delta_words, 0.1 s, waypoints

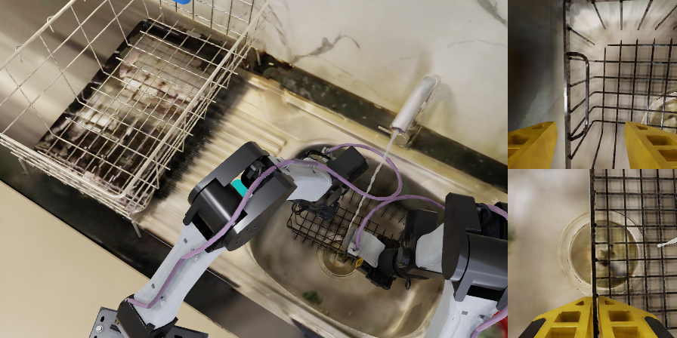R 240 1027 320, -41 86 30, 45 -9 89, 3. L 129 986 451, 0 94 33, 89 15 -42, 47. Camera 922, 0 88 47, 100 0 0

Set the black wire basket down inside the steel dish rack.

R right 15 up 8 near 3 tipaway 1 ccw 2 tipright 1 close 3 L right 0 tipaway 0 close 1
